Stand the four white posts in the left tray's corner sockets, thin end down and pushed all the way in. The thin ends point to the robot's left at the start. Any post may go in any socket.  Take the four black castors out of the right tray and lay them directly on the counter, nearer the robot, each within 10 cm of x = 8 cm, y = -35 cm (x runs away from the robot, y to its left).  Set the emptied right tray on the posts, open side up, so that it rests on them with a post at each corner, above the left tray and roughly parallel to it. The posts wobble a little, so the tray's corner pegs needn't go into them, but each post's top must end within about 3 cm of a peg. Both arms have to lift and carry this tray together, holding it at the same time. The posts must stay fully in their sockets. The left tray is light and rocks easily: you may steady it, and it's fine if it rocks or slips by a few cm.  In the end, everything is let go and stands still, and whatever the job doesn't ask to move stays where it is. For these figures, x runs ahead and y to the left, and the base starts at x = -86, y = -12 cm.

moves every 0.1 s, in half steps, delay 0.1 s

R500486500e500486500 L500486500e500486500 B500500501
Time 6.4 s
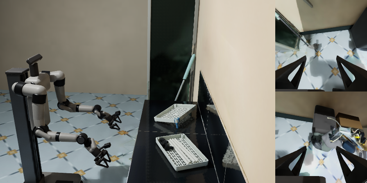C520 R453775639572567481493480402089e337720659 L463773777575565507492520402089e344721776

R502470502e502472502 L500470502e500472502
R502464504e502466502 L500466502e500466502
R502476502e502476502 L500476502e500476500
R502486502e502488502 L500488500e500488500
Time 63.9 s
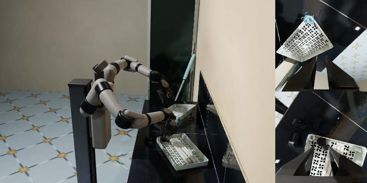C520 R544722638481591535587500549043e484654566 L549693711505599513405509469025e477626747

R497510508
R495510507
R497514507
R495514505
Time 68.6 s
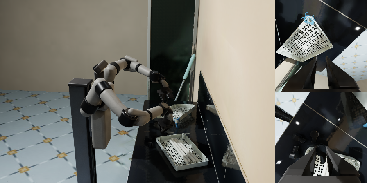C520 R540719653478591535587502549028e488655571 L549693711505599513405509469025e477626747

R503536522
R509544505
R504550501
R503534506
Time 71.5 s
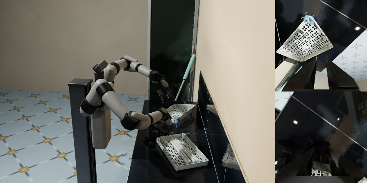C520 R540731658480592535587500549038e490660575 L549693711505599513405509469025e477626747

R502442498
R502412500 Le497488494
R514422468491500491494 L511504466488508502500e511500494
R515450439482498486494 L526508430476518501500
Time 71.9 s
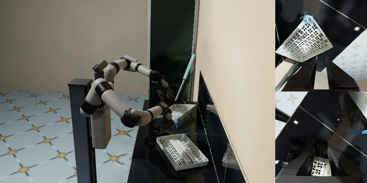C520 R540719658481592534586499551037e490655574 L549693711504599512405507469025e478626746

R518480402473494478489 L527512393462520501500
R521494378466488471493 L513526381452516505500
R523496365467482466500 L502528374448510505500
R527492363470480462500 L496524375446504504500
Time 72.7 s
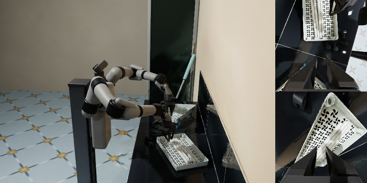C520 R550715613521598501565485574025e472636559 L553699664503585448403490478025e489646745

R517488362486472474500 L515540379482484505500
R516488356487474478500e442486474 L525542393505484503500
R516484356489474479500e450492477 L517532409527492502500
R513484361492474483500 L515520423540498500500
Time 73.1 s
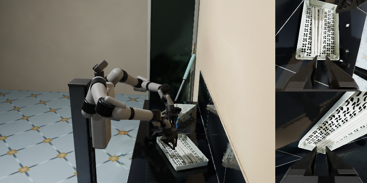C520 R554712587540592499543482589025e460632554 L556709642506582443407485467025e501662733

R502490360490478489500 L512506440548502497500
R505484364490480489500 L507500447548504497500
R504478370492482489500 L499500454548506497500
R498480373493484493500 L496498460546508497500e524418383
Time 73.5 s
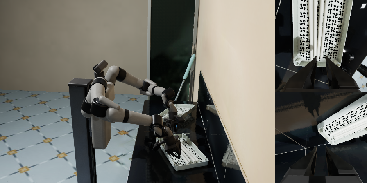C520 R557708561550587502524484596025e455632552 L557714632505596474407496464025e512658709

R492482386493488497500 L489494465540508498500e509412390
R490484400493492497500 L494486469536508497500
R492490445 L498490474532506497500
R495500480 L489500477530506500500
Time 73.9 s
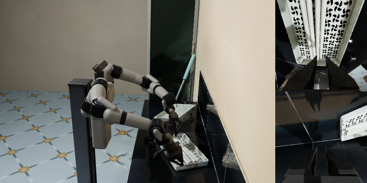C520 R556704539553585502514489598025e455632551 L556715627505600503405506469025e514645688

L494516489518504499500
L497528496e492494475
L501522504e497496494
L507506505
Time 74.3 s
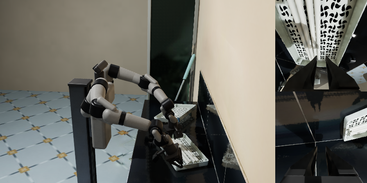C520 R555705537553585501515489598025e454632551 L554719625505599513404508472025e512640677

L506496497
L503496495
L504496497
L503494495
L503496495
L504496497
L504496497
L504494497
L504496497
L504496497
L504494497
L504496497
L504496497
L504496497
L504496497
L504496497
L504496497
L504496497
L502496498
L502496498
L504496497
L504496497
L502496498
L509514491
L517534481498502498500
L508540485
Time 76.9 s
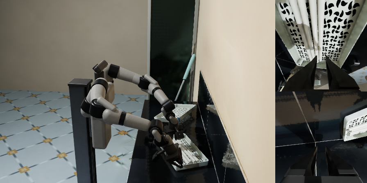C520 R555705537553585501515489598025e454632551 L557721625507599513405510472025e512641675

L493544493e495508479
L496532499e493500481
L502518500
L499506496
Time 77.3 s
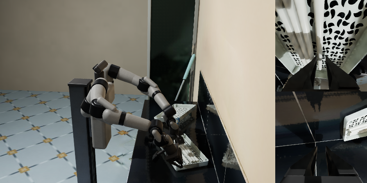C520 R555705537553585501515489598025e454632551 L557729624505599513404509472025e511643672

L497504496
L490504497
L479504495e497494496
L473504494e495492495
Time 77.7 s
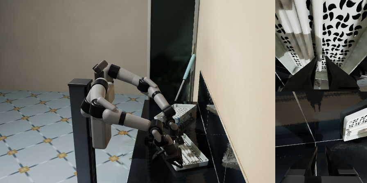C520 R555705537553585501515489598025e454632551 L555730623506599512404509472025e511643671

L485498496
L491482495
L496468499
L509474507502500500509
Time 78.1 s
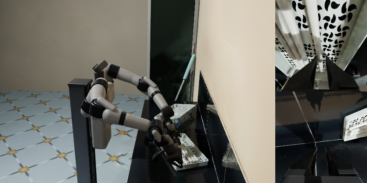C520 R555705537553585501515489598025e454632551 L552729621505599512404509473025e510642671

L515488508502498500509e489474483
L509508507502500500506e489486483
L504514499
L495514495
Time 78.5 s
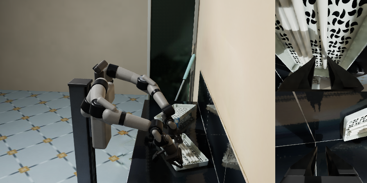C520 R555705537553585501515489598025e454632551 L555728623507599514404510473034e509639670

L498514498
L498510502
L500504500
L498502498498500502467
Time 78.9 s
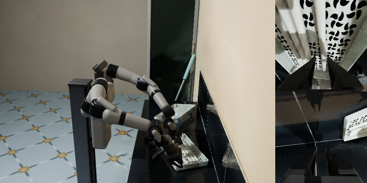C520 R555705537553585501515489598025e454632551 L554729623507599513404510473034e509640669

L498502498498500502467
L498502500500500502481
L498502500500500502488
L498502500500500500488
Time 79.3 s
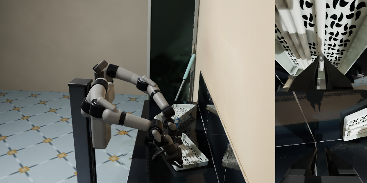C520 R555705537553585501515489598025e454632551 L554729623506599513404510473013e509640669

L498502500500500500488
L500490502
L498478500
L496452501
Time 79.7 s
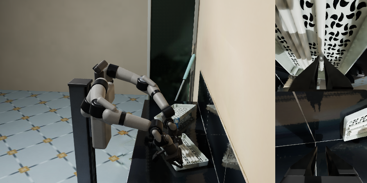C520 R555705537553585501515489598025e454632551 L554729622506599513404510473013e509639669

L498428502e484442498
L500448502e485454496
L505480503
hold
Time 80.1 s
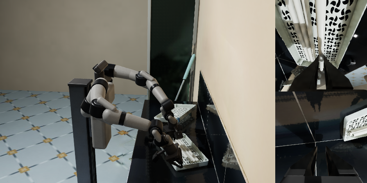C520 R555705537553585501515489598025e454632551 L554719622507599513404511473013e507632669

L496502501
L496502499
L496502499
hold
L496502499
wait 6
L525488508485492494490
L551478517472482486490
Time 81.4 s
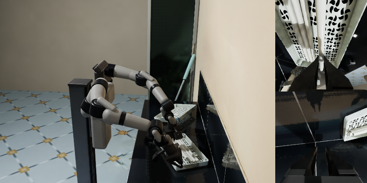C520 R555705537553585501515489598025e454632551 L554719622506599511404509473013e507632671

L578464539465474479490
L580464551465474479490
L574458566463476479490
L574450576461476479490
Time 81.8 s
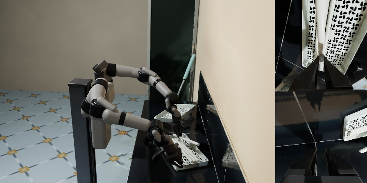C520 R555705537553585501515489598025e454632551 L566714627518598487411511456013e510630688

L572444603463476479490
L568442619467478479490
L555448631473482482490
L546450633476488485490e449492608
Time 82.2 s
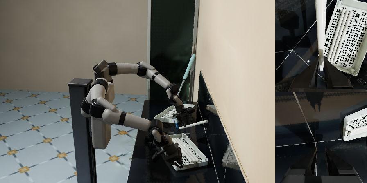C520 R555705537553585501515489598025e454632551 L579704645533588465419508442013e505627712

L536456636482492488490e445494597
L532462639484492490490
L528468639488492490490
L526470638492494489490
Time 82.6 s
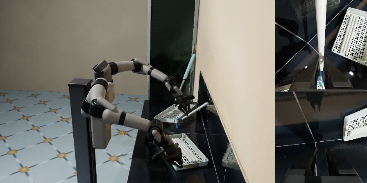C520 R555705537553585501515489598025e454632551 L586696672542579455422505437013e495626730

L524476640494492489490
L525480642495490491490
L523488644495490491490
L523490642495488491490e473516536
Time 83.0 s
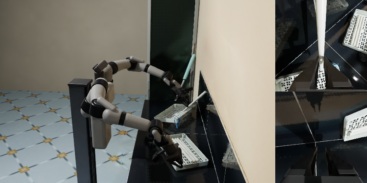C520 R555705537553585501515489598025e454632551 L590692698549574453425507434013e486625738

L520494641492486489490e475520536
L515504643492482489490
L503520649493478491490
L503516643490476487490
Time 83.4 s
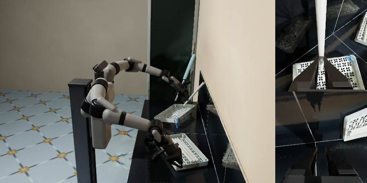C520 R555705537553585501515489598025e454632551 L595691726559566454433508426013e482628744

L500508637486472484490
L492514637484468484490
L481520632482466484490
L474520627479464483490
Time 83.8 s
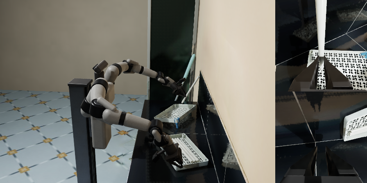C520 R555705537553585501515489598025e454632551 L594694752574554460450505414013e479633748

L468516616479464483490
L465516608480464485490
L468516587484468488490
L472520571488474490490
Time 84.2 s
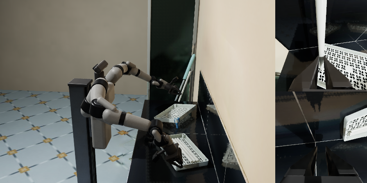C520 R555705537553585501515489598025e454632551 L588697773588538471471495404013e476637751

L481524539495486495490
L486532516
L495516505
hold
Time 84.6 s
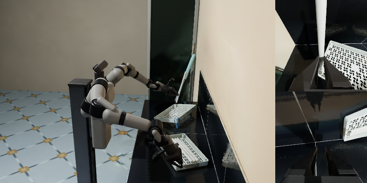C520 R555705537553585501515489598025e454632551 L585702780591534477479492403013e475639752

L503494504
L503494504
L503494504
L503494504
L502496502
L502494502
L502494502
L502494502
L502496502
L502496502
L502496502
L502496502
L502496502
L502496502
L500496502
hold
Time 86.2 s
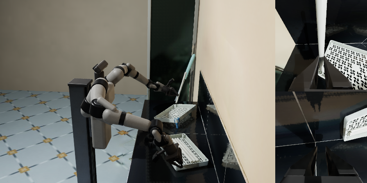C520 R555705537553585501515489598025e454632551 L585702780591534478479492403013e475640752

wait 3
L494502503
L489508506
L485512506
L484514504
L490516499
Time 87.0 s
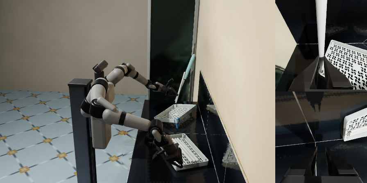C520 R555705537553585501515489598025e454632551 L583703782592534479480493402013e475640752

L493516495
L495516495
L495516495
L497516494
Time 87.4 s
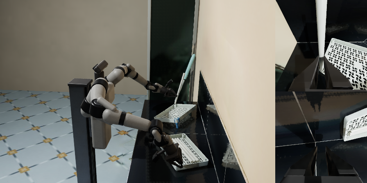C520 R555705537553585501515489598025e454632551 L582705782592534479480493402013e475641752

L497514496
L501512494
L503512493498502500490
L503510493498502498490
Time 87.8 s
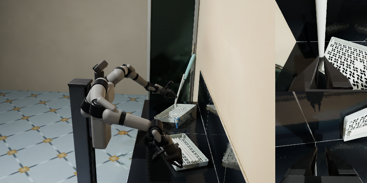C520 R555705537553585501515489598025e454632551 L582708782592534479480493402013e476642752

L497510496497500490490
L491510495495500482490
L483514494495502477490
L479516495492502475490
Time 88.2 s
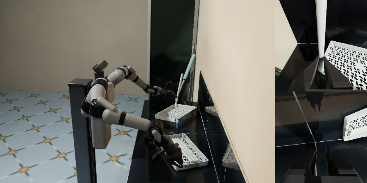C520 R555705537553585501515489598025e454632551 L582707783595523480481493402013e476646752

L479518495492502473490
L483516494492500475490
L487518494493502483490
L489516494496502486490
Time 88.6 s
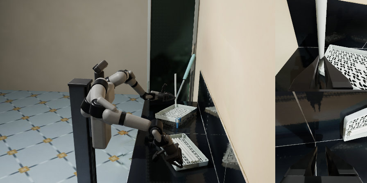C520 R555705537553585501515489598025e454632551 L579709783598504481481492402013e477654752

L489512495496502484490
L489516494496502484490
L489520494496502486490
L493518493497502494490
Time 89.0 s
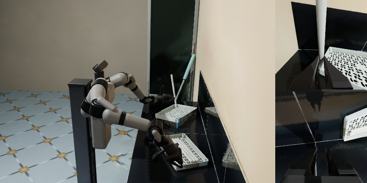C520 R555705537553585501515489598025e454632551 L577710783598491482481492402013e478660752

L495516493
L495512493
L497512492
L497512492
L495512493
L495512493
L497512492
L495512495
L495512493
L497512492
L497512492
L495512493
L495512493
L497512492
L495512495
L495512493
L497512492
L497512492
L497512492
L495512493
L497512492
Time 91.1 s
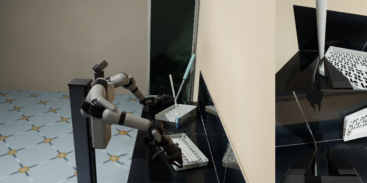C520 R555705537553585501515489598025e454632551 L577710783598488482481492402013e478663751

L497512492
L497510492
L497510494
L497510492
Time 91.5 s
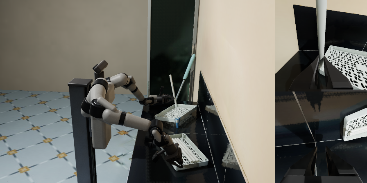C520 R555705537553585501515489598025e454632551 L577710783598488482481492402013e478663751

L497510492
L497510492499504504524
L497510492499504504524
L497510494499502504520
L499508494
L499506494
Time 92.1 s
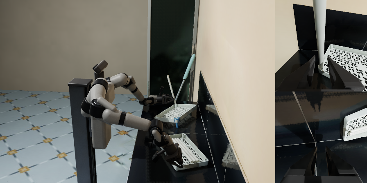C520 R555705537553585501515489598025e454632551 L577711783598489482481492402036e478663751

L499504494
L499506494
L499504496
L500504498
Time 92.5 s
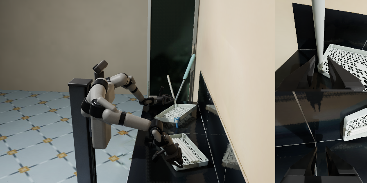C520 R555705537553585501515489598025e454632551 L577711783598489482481492402036e477662751

L478506501
L458508504
L465506483505506503500
L486498460509510505500
L514486427511512506500
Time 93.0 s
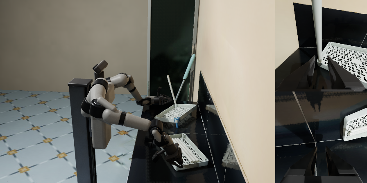C520 R555705537553585501515489598025e454632551 L571713782598492480480493402036e475660753

L532474411513514506500
L541464405515516506500e498460502
L543466405515514506500e498462502
L538478398516514512500
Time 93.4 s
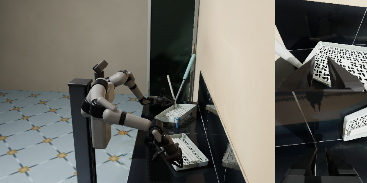C520 R556705537553585501515489598025e454632551 L576710764596499471471501404036e475653753

L535484392516518516500
L544474383518520514500
L547470378518520512500
L544474372520522513500
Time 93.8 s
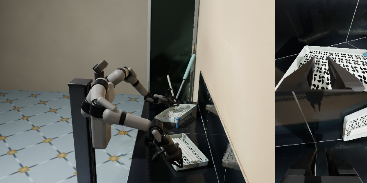C520 R556705537553585501515489598025e454632551 L584707742591513461460509409036e477646751

L540480369521522517500
L538480369523524519490
L535480366523526519490
L529486367523524521494e532490481
